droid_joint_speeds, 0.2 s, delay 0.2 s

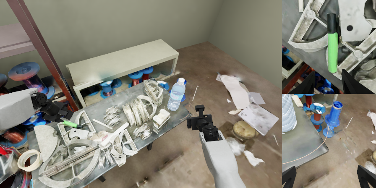R joints 6 -10 1 98 1 -39 0, 593 -292 68, 79 -10 -60, 2 -98 19, 89. L joints 61 71 -88 -85 -5 -5 53, 563 464 122, 15 -14 -98, -93 30 -19, 39. Torso joints -64. Base. Camera 156 60 794, 65 -2 -76, -1 -100 2

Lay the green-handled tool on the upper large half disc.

[0.00, 0.00, 0.00, 0.00, 0.00, 0.00, 0.00, 0.01, -0.01, 0.00, -0.01, 0.00, 0.00, 0.00, -0.01, 0.58, 0.000, 0.000, 0.000, 0.00]
